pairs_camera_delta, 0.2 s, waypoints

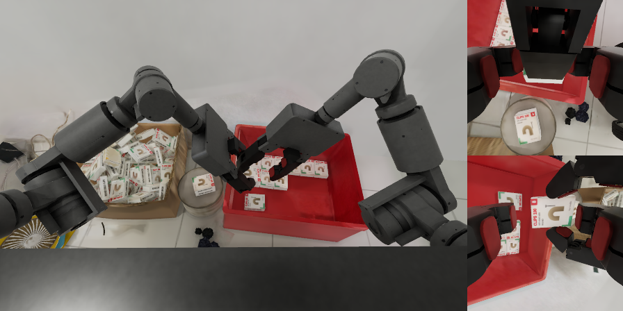R 82 52 757, -46 49 74, -89 -24 -40, 106. L 52 65 775, 49 48 73, 2 83 -56, 40. Base. Camera 968, -1 -57 -82

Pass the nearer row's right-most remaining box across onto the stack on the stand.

R: position x=+0 y=+0 z=+0 rotation rx=+0.0 ry=+0.0 rz=-0.1 grip=-1 | L: position x=-27 y=+3 z=+23 rotation rx=-0.3 ry=+3.2 rz=-5.3 grip=-10
